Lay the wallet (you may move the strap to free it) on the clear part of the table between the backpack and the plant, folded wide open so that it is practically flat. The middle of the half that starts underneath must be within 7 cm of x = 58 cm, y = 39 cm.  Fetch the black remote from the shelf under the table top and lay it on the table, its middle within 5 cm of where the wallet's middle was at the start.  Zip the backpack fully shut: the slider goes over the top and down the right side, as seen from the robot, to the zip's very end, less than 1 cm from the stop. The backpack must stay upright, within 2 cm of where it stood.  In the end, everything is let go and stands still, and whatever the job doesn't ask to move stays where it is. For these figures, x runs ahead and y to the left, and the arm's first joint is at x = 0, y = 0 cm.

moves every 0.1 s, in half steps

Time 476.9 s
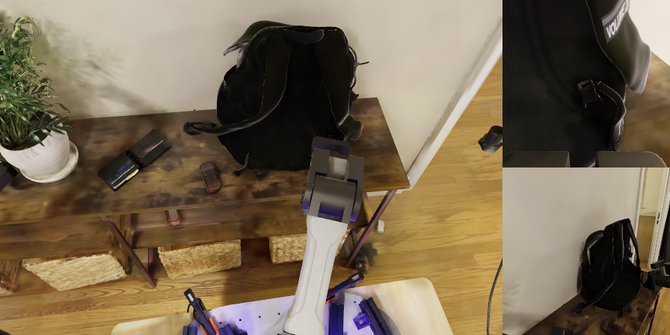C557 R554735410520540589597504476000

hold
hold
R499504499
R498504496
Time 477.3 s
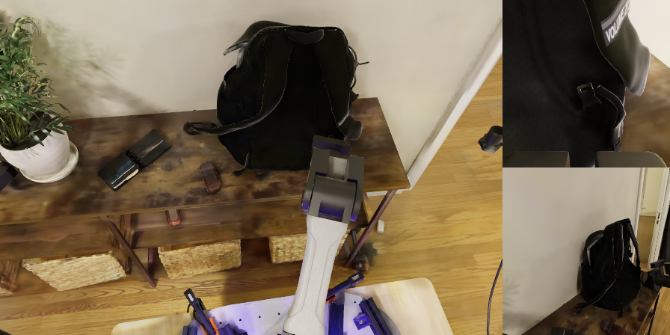C557 R554735410521540589597504476000

R498504496
R499502499
hold
hold
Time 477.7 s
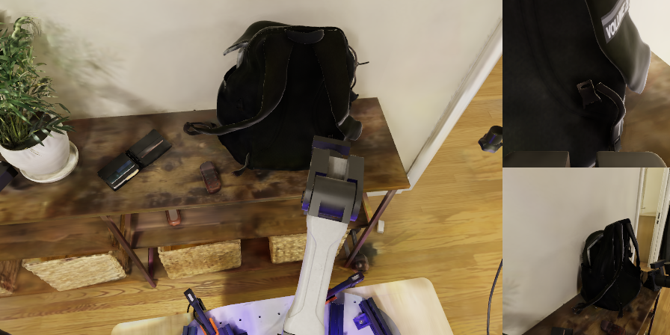C557 R554735410521541589597504476000

hold
hold
R502500510
R504502522
R507504531
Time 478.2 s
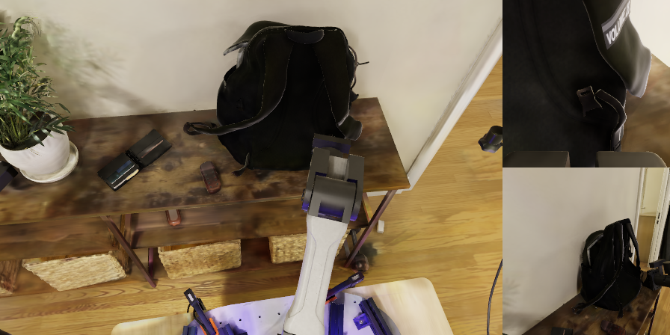C557 R555735411521540589597504476000

R507508534
R507516525
R507520522
R507520522
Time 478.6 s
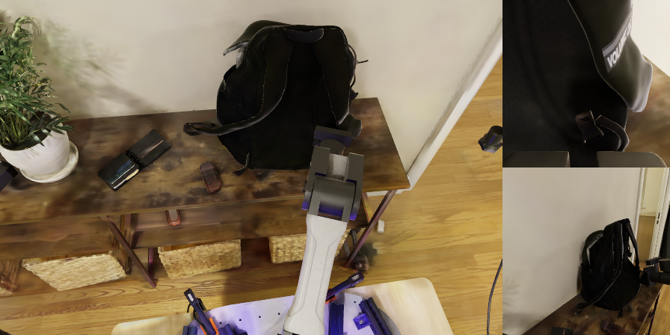C557 R556733418521538590597504476000

R508522524
R510524522493500502500
R510526519493500502500
R505526510493500502500
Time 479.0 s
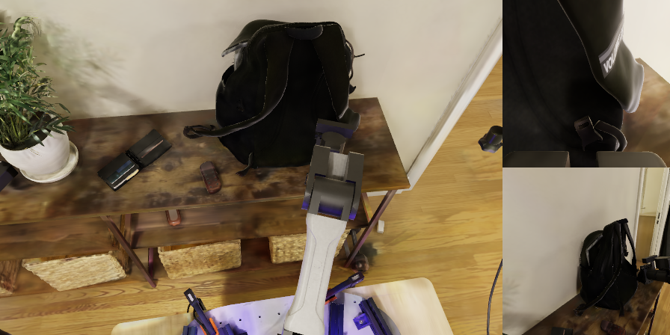C557 R558733423522538590597504475000

R505528507493498502500
R505530507493498502500
R506530508495498503500
R506532508492498503500
